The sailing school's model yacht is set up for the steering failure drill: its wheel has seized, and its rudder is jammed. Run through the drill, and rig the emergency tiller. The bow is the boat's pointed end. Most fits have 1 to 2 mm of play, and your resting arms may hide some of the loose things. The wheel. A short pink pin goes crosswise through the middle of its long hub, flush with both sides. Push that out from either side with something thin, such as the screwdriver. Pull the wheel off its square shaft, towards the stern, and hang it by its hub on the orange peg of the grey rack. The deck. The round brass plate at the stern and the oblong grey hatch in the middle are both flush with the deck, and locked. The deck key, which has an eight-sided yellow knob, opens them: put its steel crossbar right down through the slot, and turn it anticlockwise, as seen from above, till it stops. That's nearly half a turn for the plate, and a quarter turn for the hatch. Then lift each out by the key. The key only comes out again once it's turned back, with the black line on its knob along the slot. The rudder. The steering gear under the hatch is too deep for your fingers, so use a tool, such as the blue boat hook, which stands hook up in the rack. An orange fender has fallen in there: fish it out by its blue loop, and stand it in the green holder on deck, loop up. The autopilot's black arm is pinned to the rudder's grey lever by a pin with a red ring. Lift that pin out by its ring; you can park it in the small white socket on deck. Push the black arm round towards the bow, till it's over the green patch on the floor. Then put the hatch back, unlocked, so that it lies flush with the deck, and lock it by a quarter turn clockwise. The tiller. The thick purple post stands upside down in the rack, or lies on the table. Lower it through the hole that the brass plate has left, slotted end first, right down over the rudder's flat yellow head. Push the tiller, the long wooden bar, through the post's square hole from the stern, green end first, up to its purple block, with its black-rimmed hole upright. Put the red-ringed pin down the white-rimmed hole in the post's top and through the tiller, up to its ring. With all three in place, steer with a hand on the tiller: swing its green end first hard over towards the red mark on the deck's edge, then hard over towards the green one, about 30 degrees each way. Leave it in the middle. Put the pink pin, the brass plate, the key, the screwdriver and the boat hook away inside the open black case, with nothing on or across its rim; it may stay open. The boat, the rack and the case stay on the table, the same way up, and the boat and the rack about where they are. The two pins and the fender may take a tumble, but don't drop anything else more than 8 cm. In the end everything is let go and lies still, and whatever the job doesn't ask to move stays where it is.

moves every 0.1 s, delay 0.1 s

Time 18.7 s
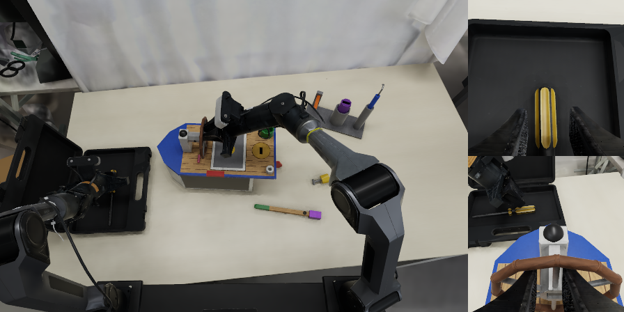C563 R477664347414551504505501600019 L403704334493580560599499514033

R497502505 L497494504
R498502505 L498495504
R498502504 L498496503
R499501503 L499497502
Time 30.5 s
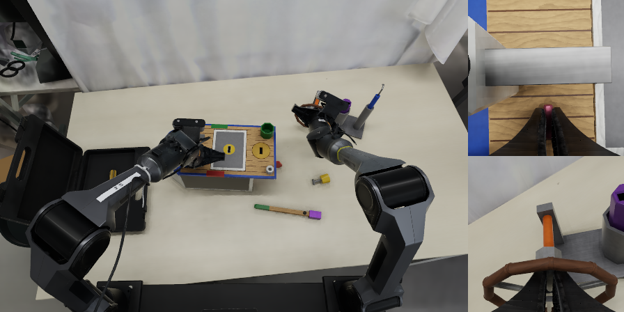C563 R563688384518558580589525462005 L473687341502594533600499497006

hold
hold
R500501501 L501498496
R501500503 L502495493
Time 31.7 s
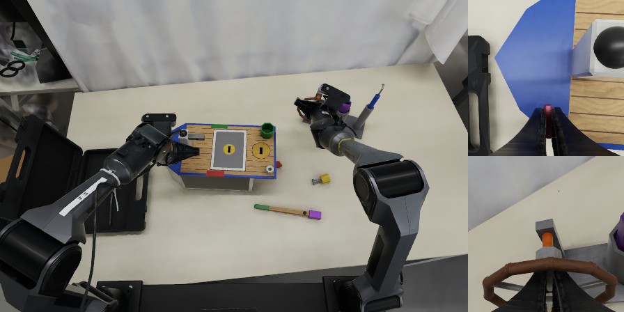C563 R566689391518558580589525462005 L452677339493595531600505508006

R503500507 L430467523503490503495
R501500504501500501496 L431468523503491503495
L437479522503492503495
L442489520503492502495
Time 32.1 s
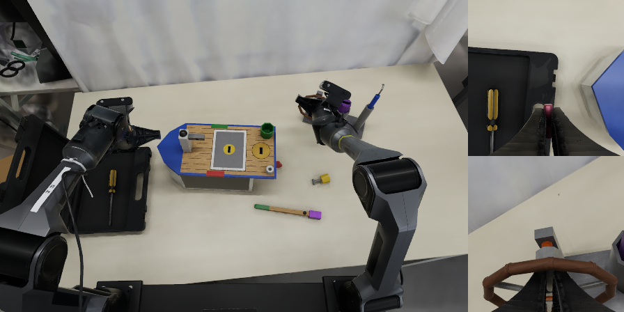C563 R567689393518558580589525462005 L427669345485594531598509520006

L452510518501494502495
L459526518501495502495
L469544518501497501495
L475559515501498501495
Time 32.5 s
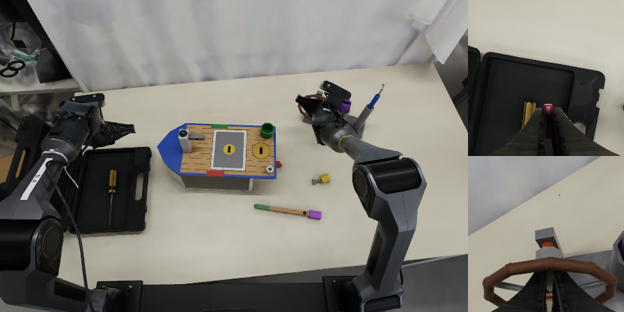C563 R567689393517557580589526462005 L411674348480594528595511529006

L479567513500498501495
L481569513
L486559512
L490550511503499500495
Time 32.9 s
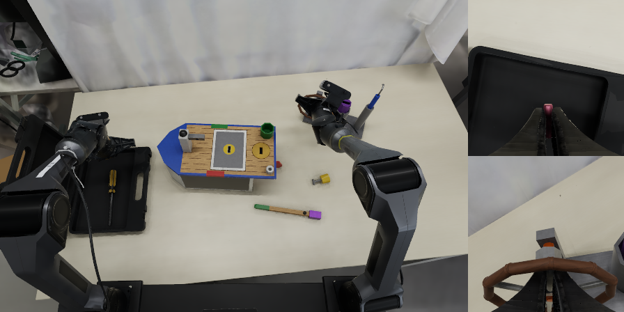C563 R567689393517557580589526462005 L404697349479595525594513530006

L495537510503499500495
L498529509
L499518507
L499511507
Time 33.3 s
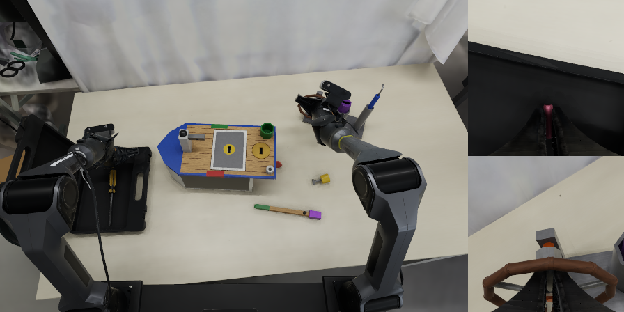C563 R567689393517557580589526462005 L402711350478594525594513531006

L500504506
L500500506
L500499505
L500499505
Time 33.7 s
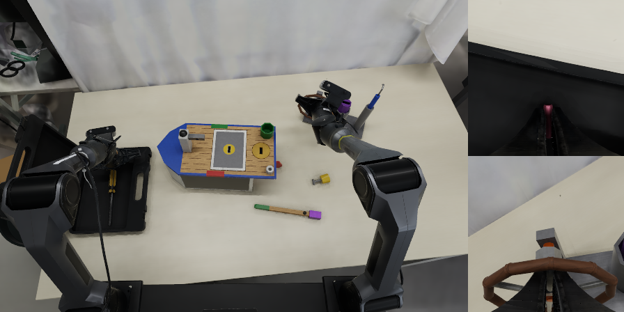C563 R567689393517557580589526462005 L402713350478594526594513532006

L500499505
L500499505
L500499504
L500498504
L499498503
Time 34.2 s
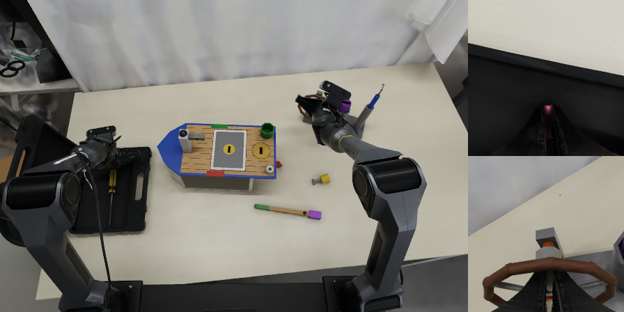C563 R567689393517557580589526462005 L402713351478594526594513532006

L499498503
L499498503
L500498503
L500499502
hold
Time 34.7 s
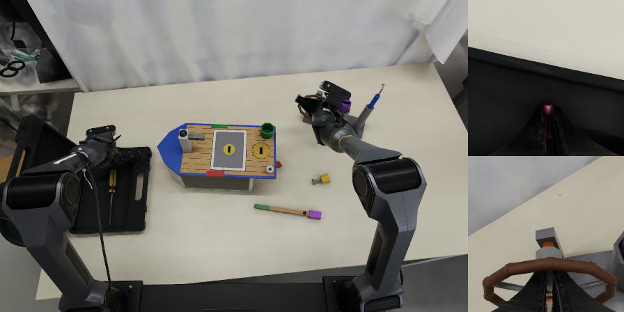C563 R567689393517557580589526462005 L402713351478594527594513532006

hold
hold
R501500500500500500514 L500500500500500500514
R500500500500500500514 L500500500500500500514
R500500500500500500510 L500500500500500500510
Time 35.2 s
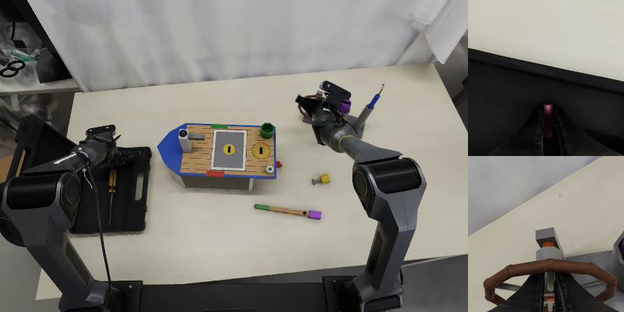C563 R567689393517557580589526462012 L402713351478594527594513532013

hold
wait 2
R497497496 L500495500
R495494491500499500500 L500489500
R492486481500499501500 L501476499
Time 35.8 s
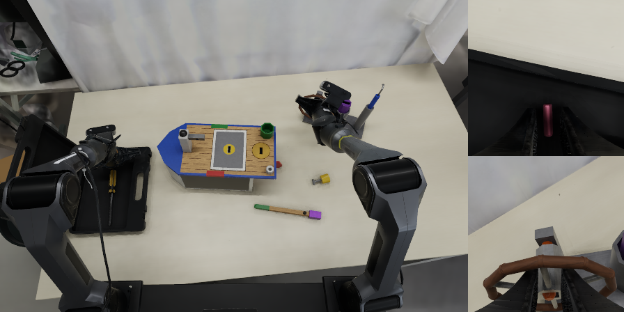C563 R567690393517558580589525462017 L402713352478594527594513531019

R490479474500499503500 L501463498500501500500
R487480479500497513526 L509447498502504498540
R486486485500496522526 L516438497504507497540
R485497487494496533513 L526431494506512495538
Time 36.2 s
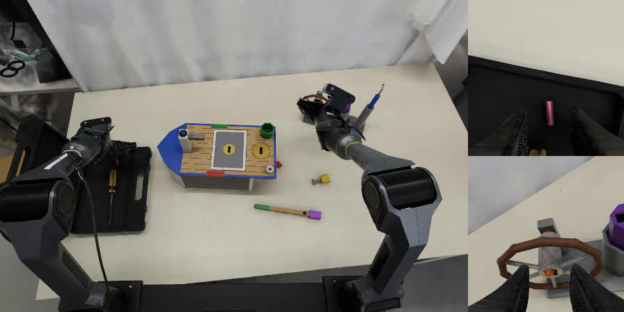C563 R564684386511559580588532464036 L403701352480593529595512529043

R490504485488497539500 L531428491507515494519
R494508475481498540500 L537428487509518494507
R496509465475500540500 L540429484510520494500
R501509455470503535500 L533437487512518497500
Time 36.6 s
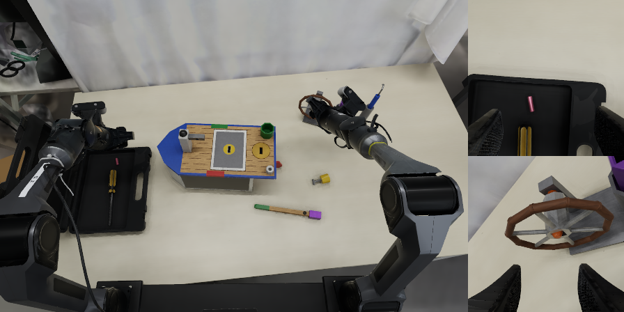C563 R563687379483571569569559457043 L412677351490591541599504515071

R506509448467506531500 L526444490514515500500
R509513444464509526500 L513453501518510506500
R512517443463510522500 L504459510522507510500
R512521445462511519500 L502464522528507513500
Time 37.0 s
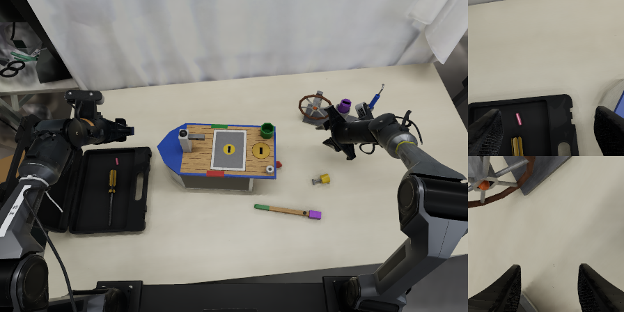C563 R568693360460584536542552426043 L419657351495580560600507499071

R512526446461512518500 L503465530533507514500
R509527451463511516500 L523465530536514511500
R507525455466510514500 L542465526536521507500
R504517467474508510500 L556472513530526503500
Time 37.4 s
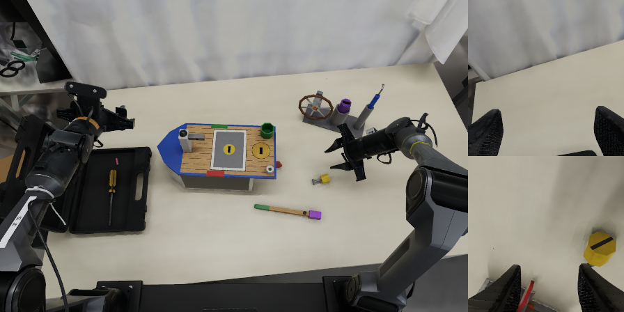C563 R572701345451586509526525407043 L421648361492556583597523494071

R501509482485505506500 L549482501518522499500
R500505488490503504500 L558489492514527498500
R500502494494502503500 L568497480509532496500
R499502496496501502500 L578502470507537494500
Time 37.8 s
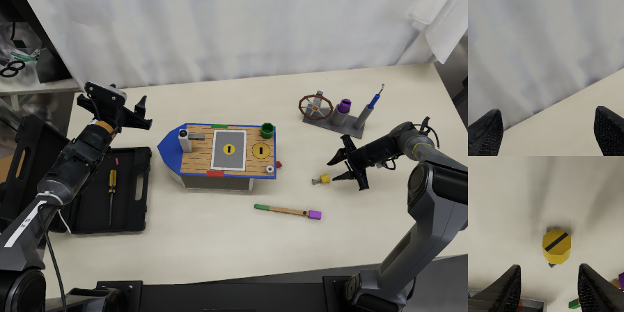C563 R574705338446584497519509402043 L437642364516534593592528474071

L578511458501538493500
L573516450497537493500
L565522443492536494500
L558525438489535495500
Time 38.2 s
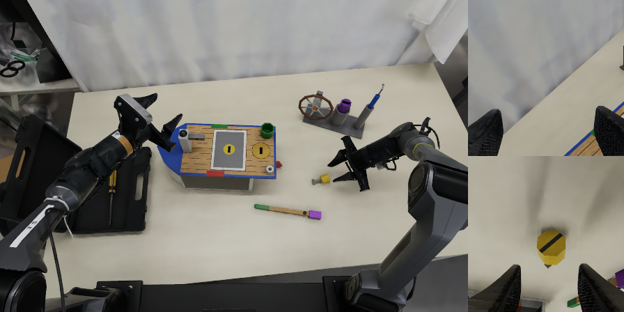C563 R574705337446584496519507402043 L465645351559529576573523435071

L546526439487531496500
L538527442487527497500
L527527452488521498500
L519526460489516498500
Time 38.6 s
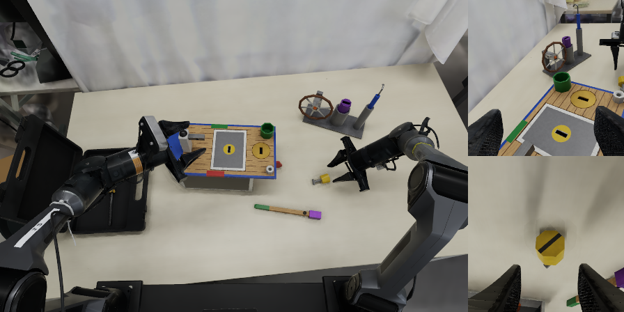C563 R574705337445583495519506402043 L478651335579533553551513415071

L511523473492510499500
L507521483494506499500
L504517490496503500500
L503515494
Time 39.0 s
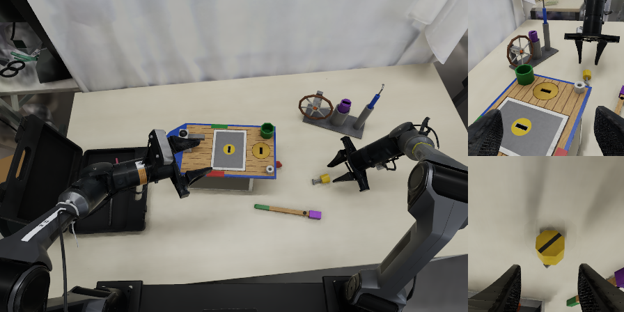C563 R574705337445583495519506402043 L481657328584535541542506409071

L502510495
L502507496
L502505496
L502504496
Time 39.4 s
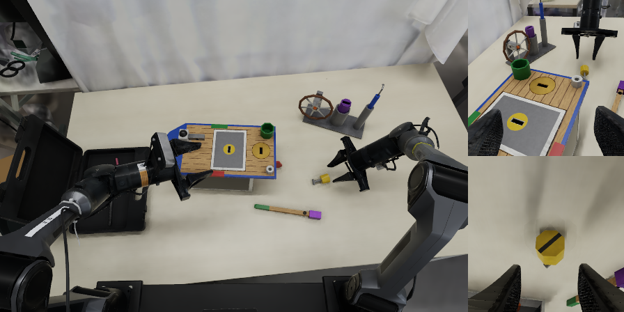C563 R574705337445583495519506402043 L482659327584536540541506409071

L502504496
L501503496
L501503497
L501502498
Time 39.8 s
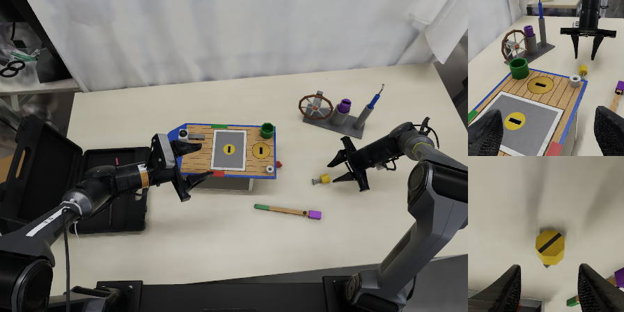C563 R574705337445583495519506402043 L482660327585536540541505409071

hold
hold
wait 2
R499502500499499501500
R497504500
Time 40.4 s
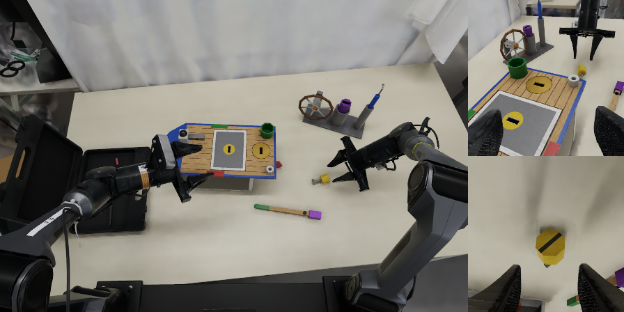C563 R574705337445583494519506402043 L482660326585536539541504409071

R495511500498498502500
R493516499497498503500
R492519499497497503500
R492519499498496503500
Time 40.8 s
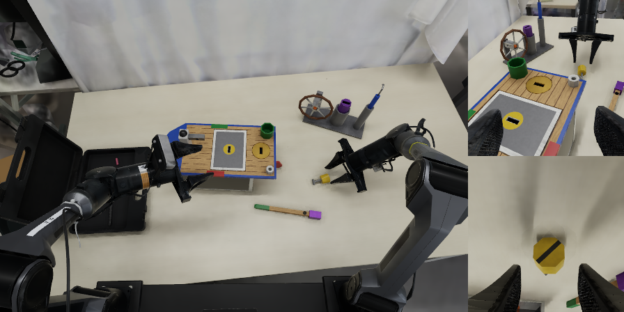C563 R572709337443582491519502402043 L482660326585536539541504409071

R493516500499496503500
R495514501499497502500
R497509502
R498506501
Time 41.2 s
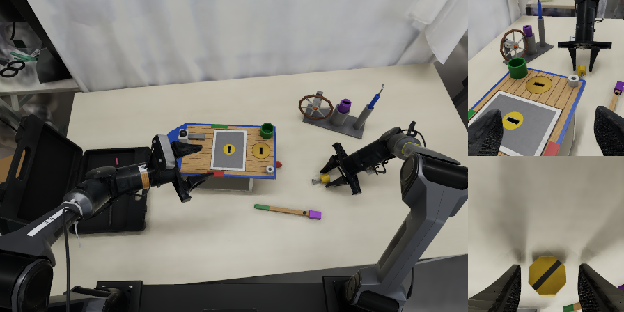C563 R570715336440579487521499402043 L482660326585536539541504409071

R499503501
hold
hold
hold
hold
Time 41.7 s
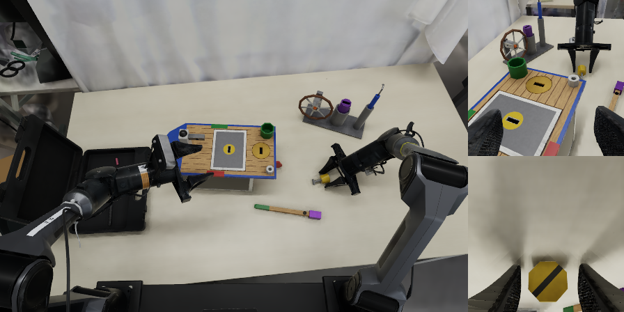C563 R570715336440579486522499402043 L482660326585536539541504409071

hold
R500501501501499500460
R500500500500500501460
R500500500500500501472
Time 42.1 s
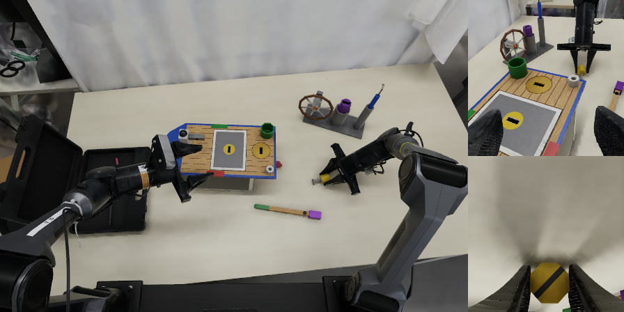C563 R570715336440579487523500403027 L482660326585536539541504409071

R500500500500500500475
R501500500500500500475
R501500500500500500475
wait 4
R500497500
R500493499501500499490
R499485500503500498490
R499476501505500497490
R496469508513492494490
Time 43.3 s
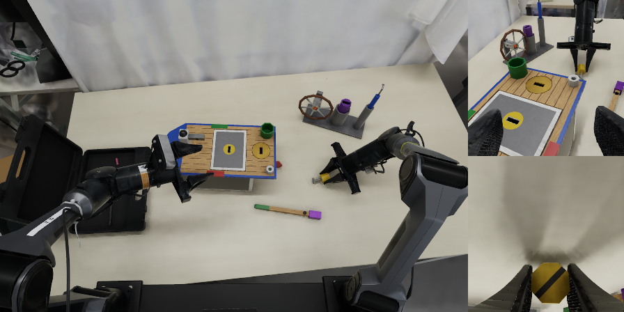C563 R570712337441580489523503403026 L482660326585536539541504409071

R492467513519484493490
R486465520528473490490
R483463525534466489490
R481459529537462487490
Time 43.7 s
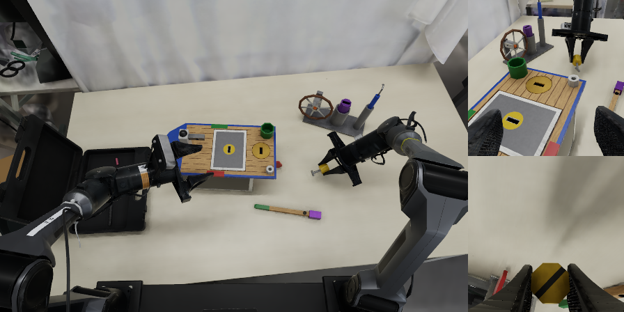C563 R566703342447585496541522411026 L482660326585536539541504409071

R480455530538460487490
R477452528539460486490
R476449526539460486490
R473446524539461485490
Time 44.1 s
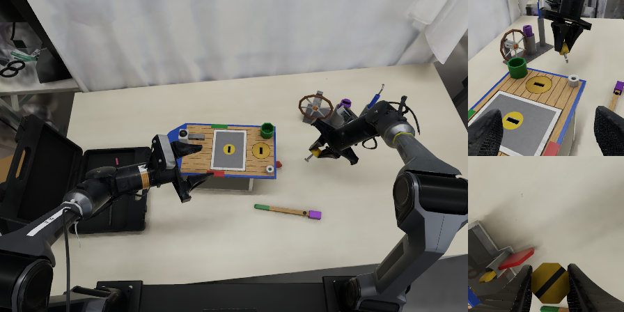C563 R557689350454588510576545453026 L482660326585536539541504409071

R472444522539462484490
R467448517538464485490
R463452513537465485490
R458464508535468487490
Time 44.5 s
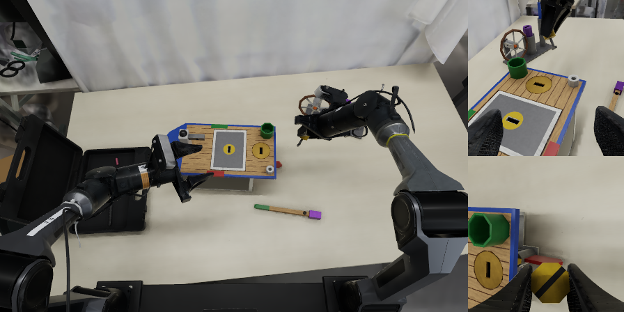C563 R545673356457586527590542509026 L482660326585536539541504409071

R454474503533471488490
R451492496530475489490
R448502491528477490490
R455509488524482491490
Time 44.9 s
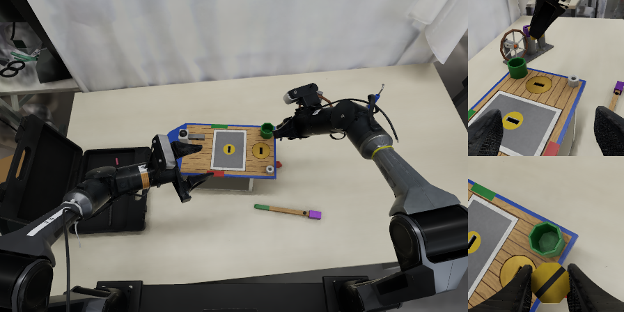C563 R529668354455580540583521551026 L482660326585536539541504409071

R463511487521486492490
R478510492515492495490
R489508496511496497490
R497504500507499499490
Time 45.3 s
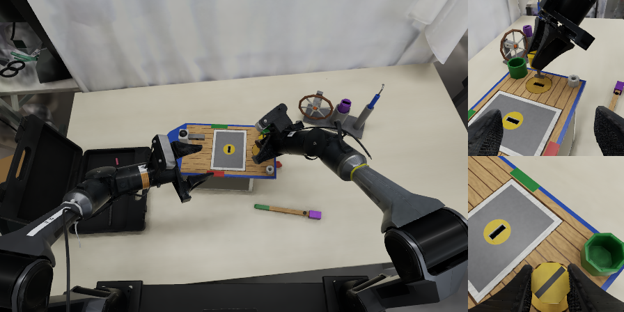C563 R516674348453575546573504568026 L482660326585536539541504409071

R500502502505500500490
R501500503503501500490
R501499502
hold
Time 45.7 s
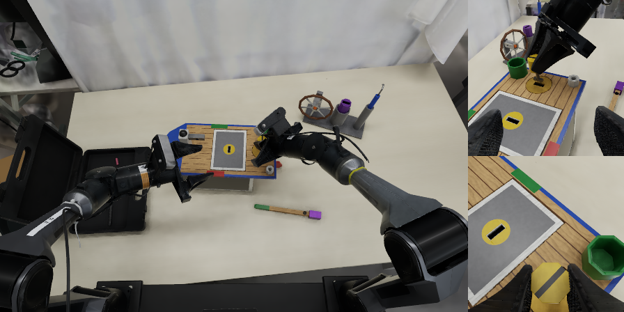C563 R516675349453573549573501569026 L482660326585536539541504409071

hold
hold
hold
hold
hold
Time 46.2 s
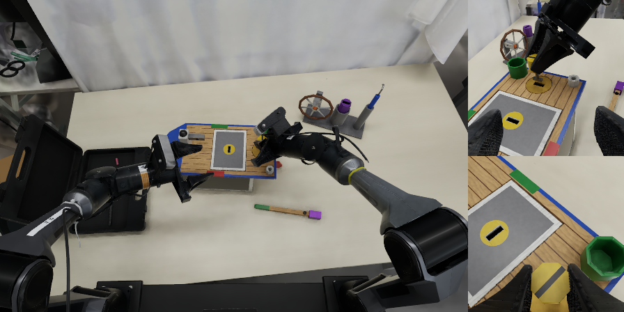C563 R516675349453573550573501568026 L482660326585536539541504409071

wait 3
R500500500
hold
R501503500501500501490
R501505500
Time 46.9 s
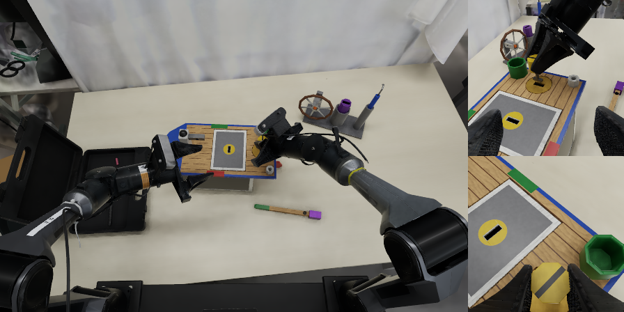C563 R516676349453573550574501568026 L482660326585536539541504409071

R501505500
R500503501
R500503501
R500502501
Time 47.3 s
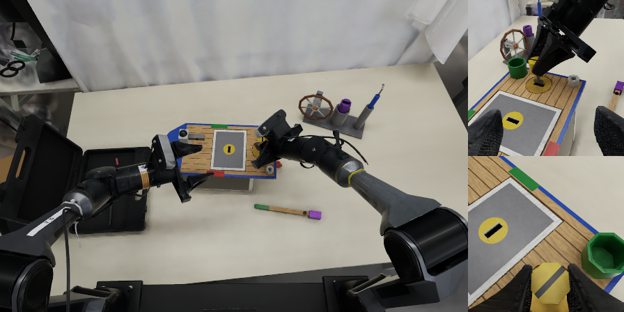C563 R516677349453572551573500568026 L482660326585536539541504409071

R500502501
R501503500
R501503500
R500502500
